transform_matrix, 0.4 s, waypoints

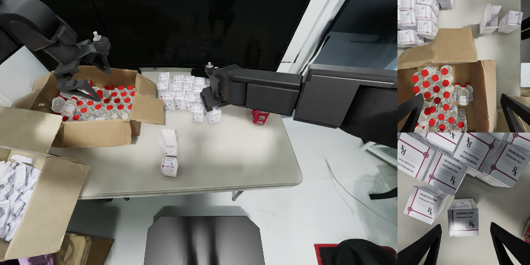R 614 -36 93, 24 9 -97, 37 -93 1, 62. L 573 286 241, -1 -33 -95, -100 3 0, 99. Base. Camera 220 25 591, 49 0 -87, -1 -100 0
right matrix: 0.899 0.367 0.240 0.614 0.356 -0.930 0.089 -0.036 0.255 0.006 -0.967 0.093; gripper: 0.062
left matrix: -0.032 -0.999 -0.014 0.573 -0.945 0.034 -0.325 0.286 0.326 0.003 -0.945 0.241; gripper: 0.099
base: 0.000 0.000 0.000

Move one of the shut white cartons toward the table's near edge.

right matrix: 0.899 0.367 0.238 0.614 0.357 -0.930 0.088 -0.037 0.254 0.006 -0.967 0.060
left matrix: -0.034 -0.999 -0.014 0.573 -0.945 0.037 -0.326 0.286 0.327 0.003 -0.945 0.241
